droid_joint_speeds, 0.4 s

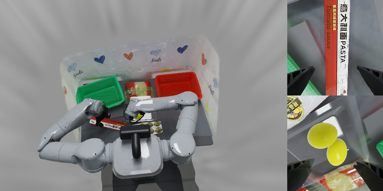R joints -15 -66 -3 -117 -35 31 87, 350 9 96, 34 0 -94, 45 88 16, 77. L joints 31 -12 -18 -127 7 31 -81, 285 242 95, 0 -5 -100, -96 29 -2, 78. Camera -109 -36 1195, 46 -1 -89, -7 -100 -2

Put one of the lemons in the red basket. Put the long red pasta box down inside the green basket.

[0.00, -0.03, -0.17, 0.14, 0.06, -0.01, -0.24, 0.02, 0.13, -0.04, 0.10, 0.07, 0.07, -0.02, 0.19, 0.00]
